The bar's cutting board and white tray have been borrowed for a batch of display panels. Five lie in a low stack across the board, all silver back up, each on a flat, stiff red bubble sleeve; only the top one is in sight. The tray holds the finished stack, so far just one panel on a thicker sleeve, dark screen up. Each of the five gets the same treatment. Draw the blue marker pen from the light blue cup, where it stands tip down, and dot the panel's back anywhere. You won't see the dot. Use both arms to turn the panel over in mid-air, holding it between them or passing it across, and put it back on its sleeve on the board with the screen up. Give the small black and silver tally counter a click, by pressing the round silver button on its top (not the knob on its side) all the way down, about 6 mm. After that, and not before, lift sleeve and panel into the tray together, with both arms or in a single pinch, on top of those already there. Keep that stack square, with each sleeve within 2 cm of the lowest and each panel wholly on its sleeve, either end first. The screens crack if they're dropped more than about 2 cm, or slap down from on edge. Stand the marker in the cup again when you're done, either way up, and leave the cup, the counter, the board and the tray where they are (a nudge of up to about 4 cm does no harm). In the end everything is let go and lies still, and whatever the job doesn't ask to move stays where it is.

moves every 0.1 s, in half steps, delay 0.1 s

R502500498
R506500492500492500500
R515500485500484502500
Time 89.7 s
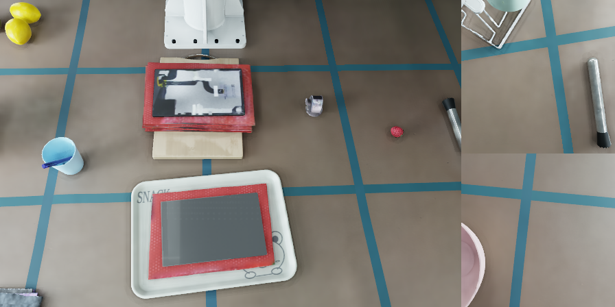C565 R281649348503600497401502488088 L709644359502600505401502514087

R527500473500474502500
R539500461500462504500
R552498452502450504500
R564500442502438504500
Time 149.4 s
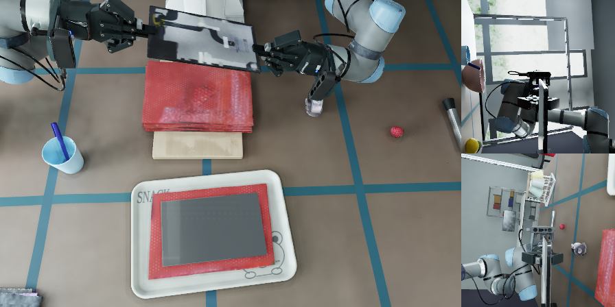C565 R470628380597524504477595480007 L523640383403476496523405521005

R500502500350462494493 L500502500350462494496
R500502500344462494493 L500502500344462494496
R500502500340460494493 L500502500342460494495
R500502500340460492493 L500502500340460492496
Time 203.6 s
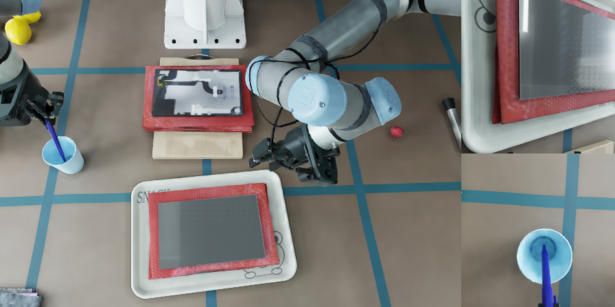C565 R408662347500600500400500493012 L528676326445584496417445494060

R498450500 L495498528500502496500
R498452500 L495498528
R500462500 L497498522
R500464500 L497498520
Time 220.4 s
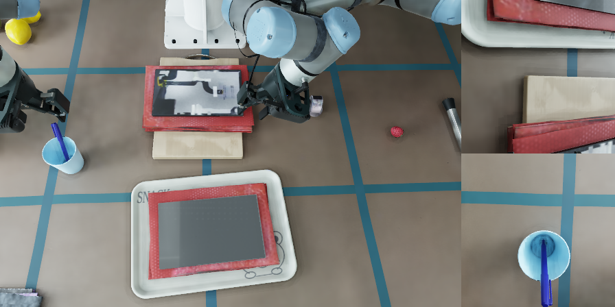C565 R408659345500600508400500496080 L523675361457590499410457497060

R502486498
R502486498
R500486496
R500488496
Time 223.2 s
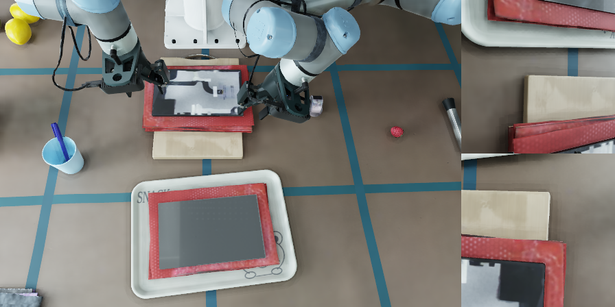C565 R462676378513599500401513497080 L523675361457590499410457497060

R537510535
R519506519
R510504510
R504504506
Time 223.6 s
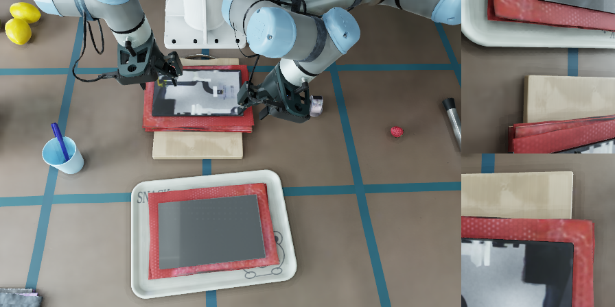C565 R466677382516599500401516498080 L523675361457590499410457497060

R502504504
hold
hold
hold
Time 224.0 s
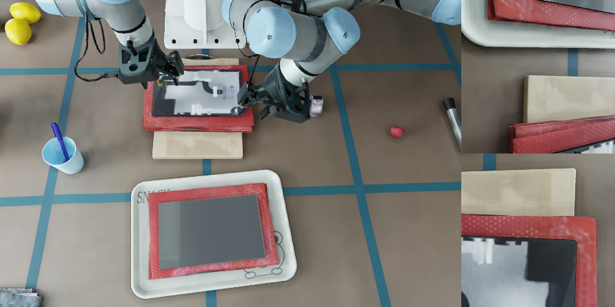C565 R467678382516599500401516498080 L523675361457590499410457497060

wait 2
R498506498 L500510500
R498514498 L500518500
R498520498 L500526500
R498524500 L500532502
R500526500 L500536504
R500528502 L502538504
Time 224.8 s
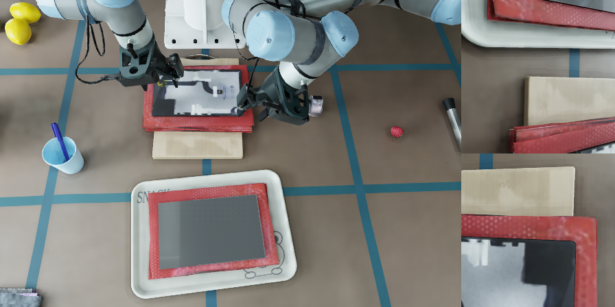C565 R466680382516599500401516498080 L523677360457590499410457498060

R500528500 L502536504
R500526500 L502536504
R502522500 L500532502
R502520500 L498530502
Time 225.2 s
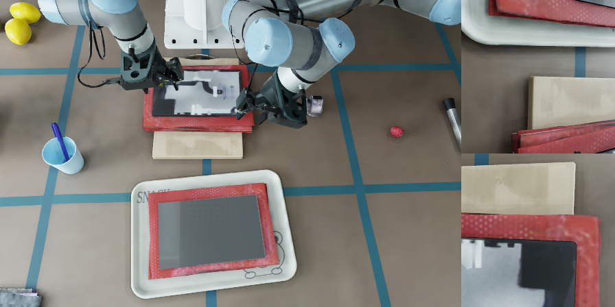C565 R466684382516599500401516498080 L523681360457590499410457498060

R508514500 L492522502
R512508500 L488516504
R520504501 L482510503
R526500501 L478504503
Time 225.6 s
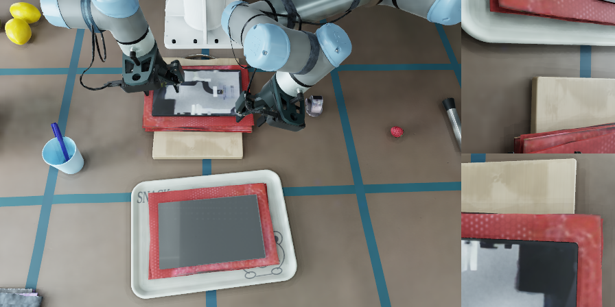C565 R467685382516599500401516498080 L522684360457590499410457497060

R530500501 L482504503
R534500501 L488502502
R536500501 L492502502
R540498502 L496502502
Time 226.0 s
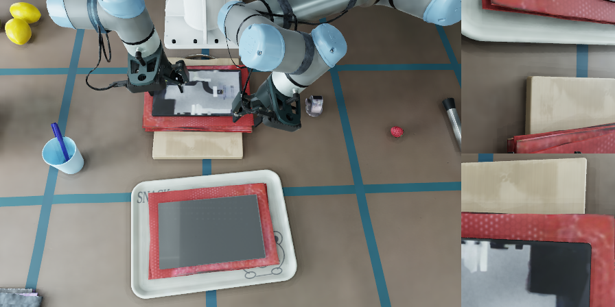C565 R470685382516599500401516498081 L520684360457590499410457497060

R542498504 L496502502
R542498504 L496502502
R542498502 L498502502
R542498502 L498500502
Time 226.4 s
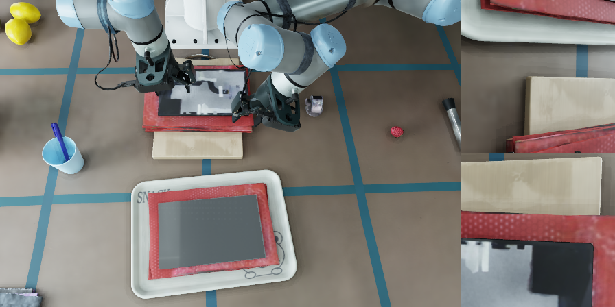C565 R475685382516599500401516498081 L520684360457590499410457497060

R542498502
R542498502
R532498501
R524498503
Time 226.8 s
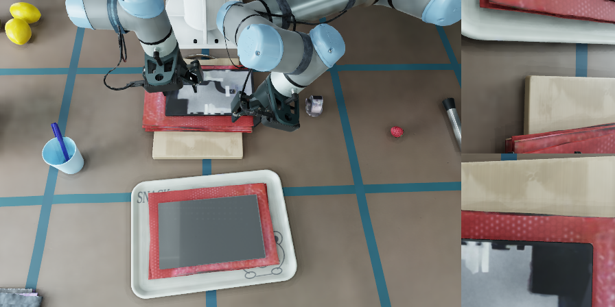C565 R479685382516599500401516498081 L520684361457590499410457497060

R516498503
R510498502
R506498500 L512500500
R504498500 L524500501
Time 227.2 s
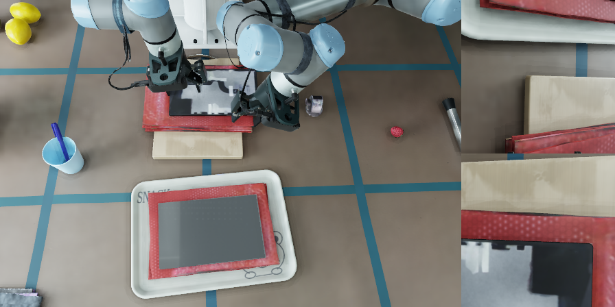C565 R481685383516599500401516498081 L520684361457590499410457497060

L536500501
L536500499
L538500497
L538500497
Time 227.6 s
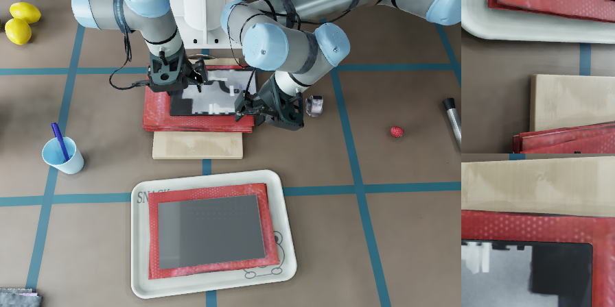C565 R481685382516599500401516498081 L523684361457590499410457498060

L530500505
L522502511
L515502519
L511502522500502502500
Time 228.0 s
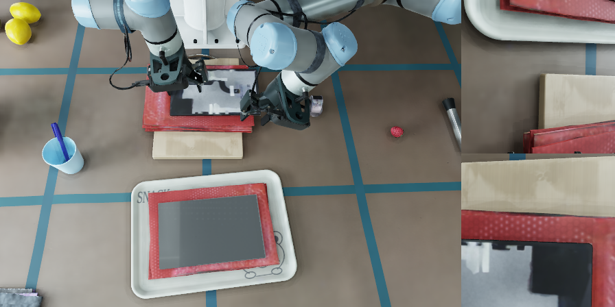C565 R481685382516599500401516498081 L526684362457590499410457498060

L507500532500502510500
L507500536499500518500
L504498542499500524500
L506496544499500528500
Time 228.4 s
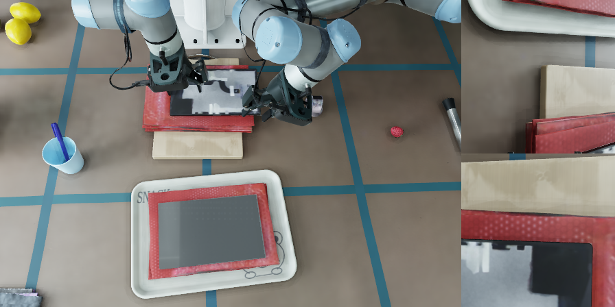C565 R481685383516599500401516498081 L527683365453588499412453498060

L506496546499500530500
L506494546499500532500
L506494546501500532500
L506494548501500534500
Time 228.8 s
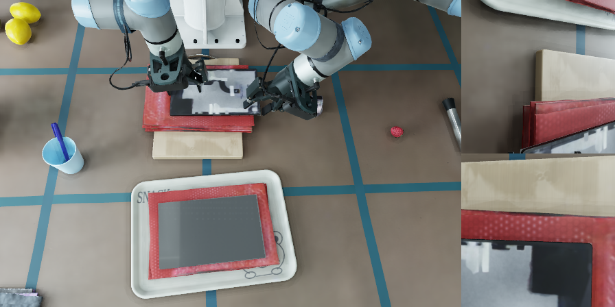C565 R481685383516599500401516498081 L527683371442581498419442498060

L506494548501500534500
L506494548499500534500
L506494548499500534500
L506494548499500534500
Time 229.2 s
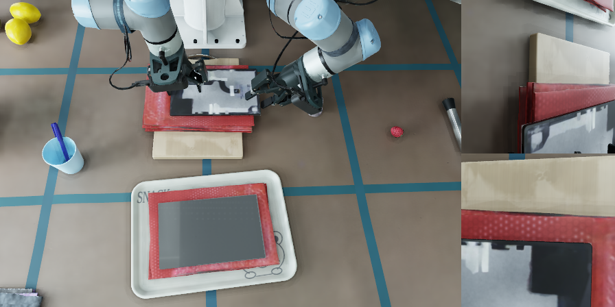C565 R481685383516599500401516498081 L527682377431572499428431499060

L504492546499500534500
L502492546499500534500
L495496538499500528500
L487498530499500520500
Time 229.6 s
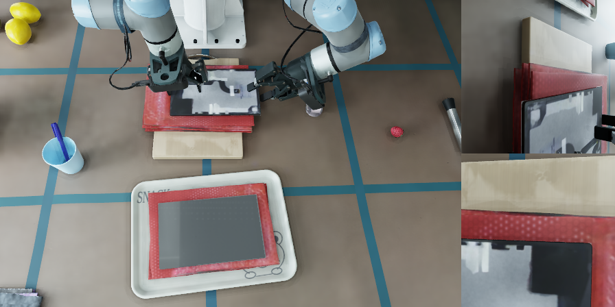C565 R481685383516599500401516498081 L527681382421562498438421499060

L479502519500500512500
L476504511500500506500
R502498500500500496500 L480496505
R504496500500500492500 L486488501
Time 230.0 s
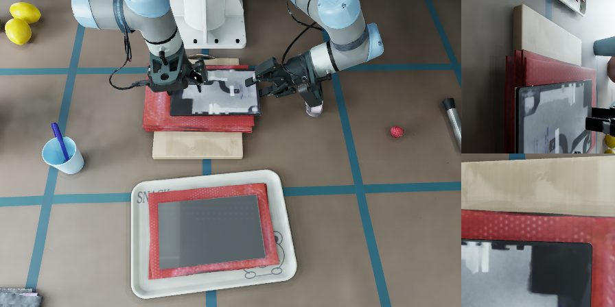C565 R481685383516599500401516498081 L525681385418557498443418499060

R496488500500500492500 L494476500501498518500
R488480500500500494500 L500466500501498534500
R480474499500500494480 L504456498500500550500
R472472499500500496480 L508450498498500560500
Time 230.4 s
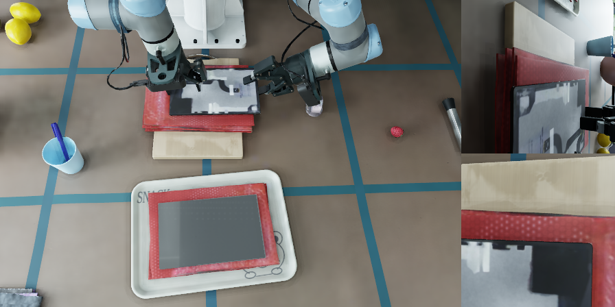C565 R481684383519598500402519498081 L524678385414550498450414499060

R466476499500500494480 L508452500498500552500
R462480499500500492490 L510454498498500542500
R460482498500500492492 L508460500499500528500
R458484498500500490500 L504464500499500516500
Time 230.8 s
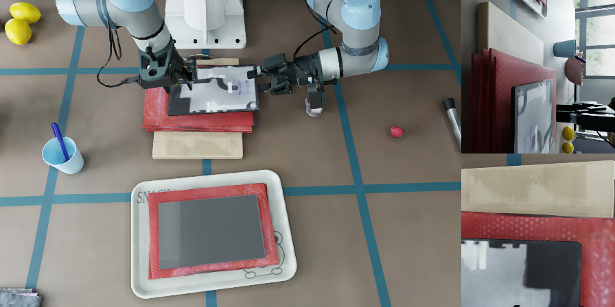C565 R477681383522598500402522498061 L524672385405531498469405500060

R456486498500500490500 L504474500500500508460
R456486498500500488500 L504480498500500504460
R456486498500500488500 L506486498500498502460
R456486498500500488500 L508490498
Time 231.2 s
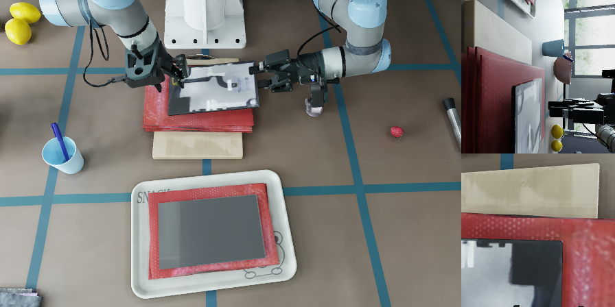C565 R471679382526597501403526498061 L524669385404528498472404500046

R456486498500500488500 L508492498500498500460
R456484498500500488500 L508494496500500500469
R458482498500500488500 L508496496500500500480
R462478499500500488500 L508496496500500500480
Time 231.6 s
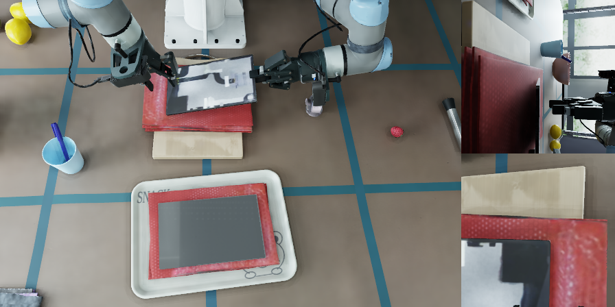C565 R466677382531595501405531498061 L525668385404527498473404500008

R472482499500500492500 L508498498500500500492
R476480499500500490500 L506494498
R480478499500500488500 L506492498
R484478499500500488500 L504492498
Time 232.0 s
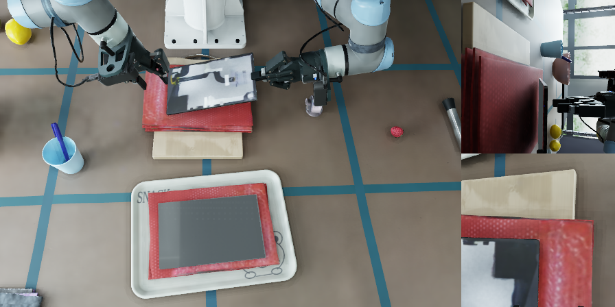C565 R463675382535594501406535498061 L525668385404527498473404499004

R486476499500500488500 L504492498
R488476500500500488500 L504492498
R490476500500500488500 L504492498
R492478500500500490500 L504492498
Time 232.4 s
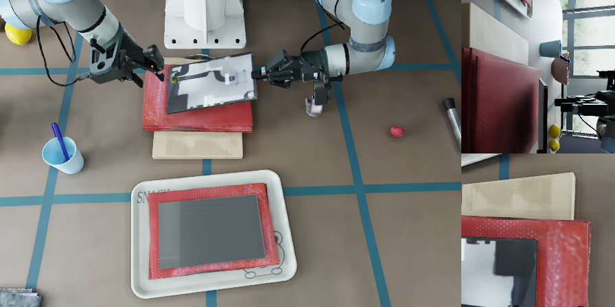C565 R461672382540592501408540498061 L526666385404527498473404499004

R494478500500500490500 L504494498
R496480500500500492500 L504496498
R496482500500500492500 L504498498
R496484500500500494500 L504500498
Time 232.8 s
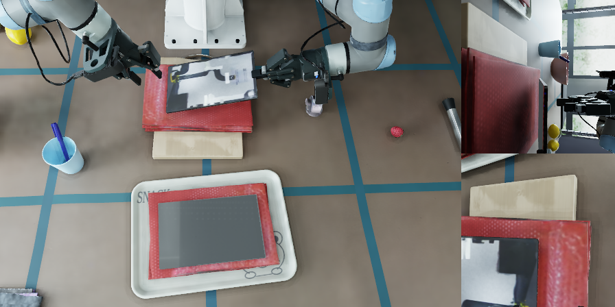C565 R460670382543590501410543498061 L526666385404527498473404499004

R496486500500500494500 L502500498
R496486500
R498488500
R498490500500500496500
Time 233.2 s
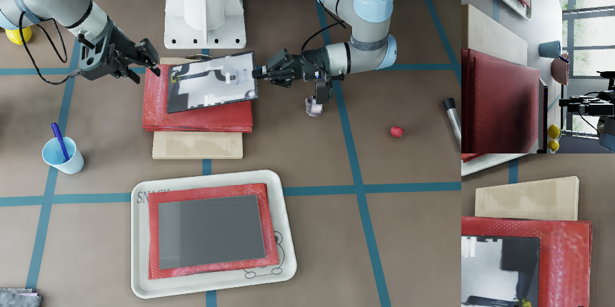C565 R460668382545589501411546498061 L526666385404527498473404500004

R498490500
R498492498500500496500
R498492498
R498492498500500496500
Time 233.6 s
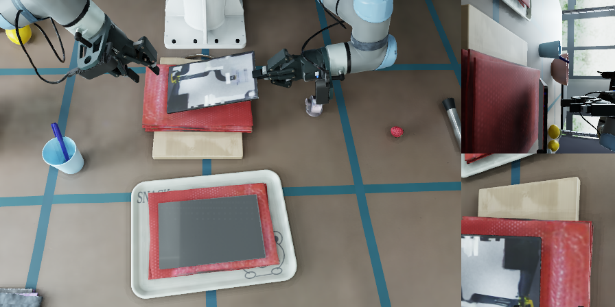C565 R460667382547588501412547498061 L526666385404527498473404500004

R498492500
R498492500500500496500
R498492500
R498492500500500496500
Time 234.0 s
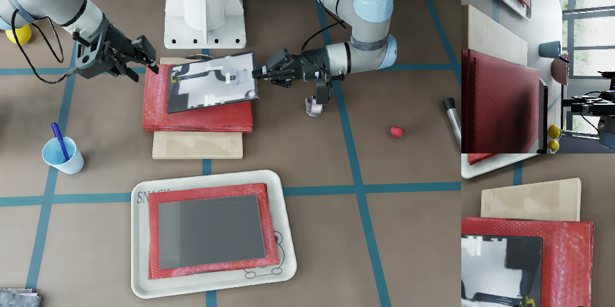C565 R459666382548588501412548498061 L526666385404527498473404500004

R498492500
R498492500500500496500
R498494500
R498494500
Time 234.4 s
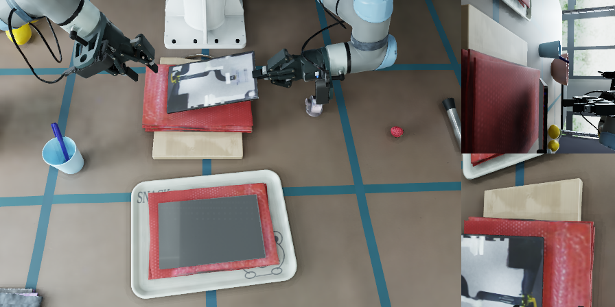C565 R459665382549587501413549497061 L526666385404527498473404500004

hold
hold
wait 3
R500488498500502492500 L500490500500500506496
R500478498501500486500 L498480500500500512496
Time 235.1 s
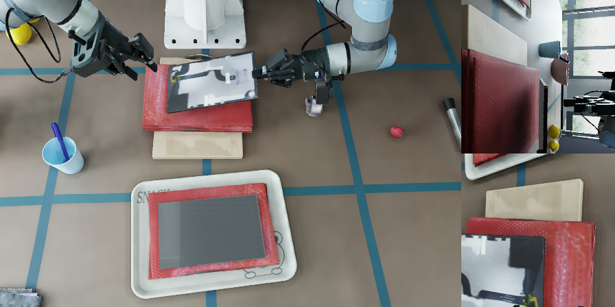C565 R459664382550586501414550498061 L526666385404527498473404500004

R500466498501500478500 L496470500499500518496
R498460500501500474500 L496464498499500522496
R496458500501500472500 L496462500499500524496
R496456500501500472500 L496460500499500524496
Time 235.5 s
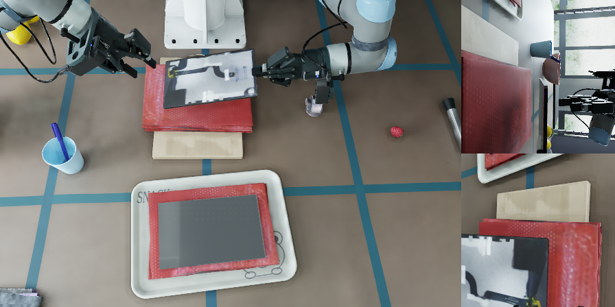C565 R459660382558581502419558498061 L525662385402520498480402500004

R496454500501500470500 L496460500499500524496
R496454500501500470500 L496458500499500524496
R496454500501500470500 L496458500499500524496
R496454500501500470500 L496458500501500526496
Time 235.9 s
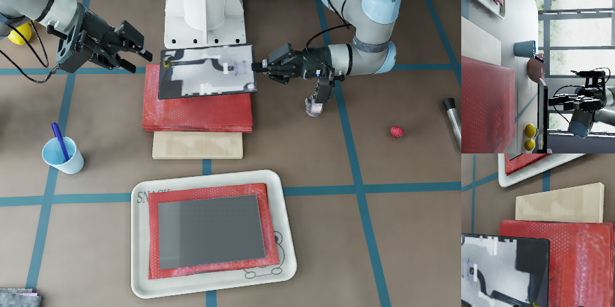C565 R459654382568573502427568498061 L524657385401510498490400500004

R496452500501500470500 L496458500501500526496
R496452500501500470500 L496458498501498526496
R496452500501500470500 L496458498499498526496
R496452500501500470500 L496458498499498524496
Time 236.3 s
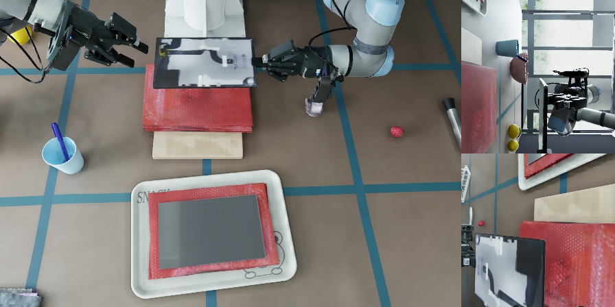C565 R459648382577564502436577498061 L524652384400499498501400500004

R496454500501500470500 L496458500499500524496
R496454500501500470500 L496458500499500524496
R496454500501500470500 L498458500499500524496
R496454500501500470500 L498458500499500526496
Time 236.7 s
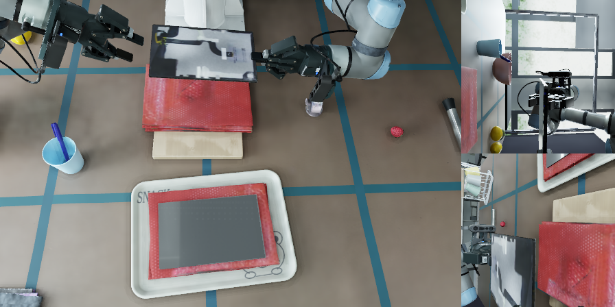C565 R458642382584554502446584499061 L523647384401489498511401501004

R496452500501500470500 L498458500499500526496
R498452498501500470500 L498458500499500526496
R498452498501500470500 L498470500501500520496
R498452498501500470500 L500478500502500512496
